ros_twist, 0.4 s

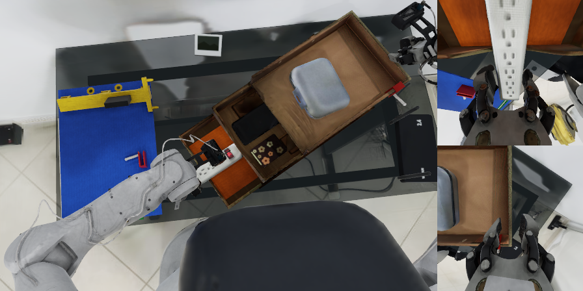R 570 -511 191, 41 23 -88, 48 -88 0, 39. L 300 95 55, 6 -9 -99, -88 -47 -1, 56. Camera 185 28 1056, 20 -2 -98, -11 -99 0

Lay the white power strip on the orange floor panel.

right_twist: {linear: {x: 0.000, y: 0.000, z: 0.000}, angular: {x: 0.00, y: 0.00, z: 0.00}}
right_gripper: {position: 0.040}
left_twist: {linear: {x: 0.037, y: -0.065, z: -0.009}, angular: {x: -0.05, y: -0.02, z: 0.00}}
left_gripper: {position: 0.015}
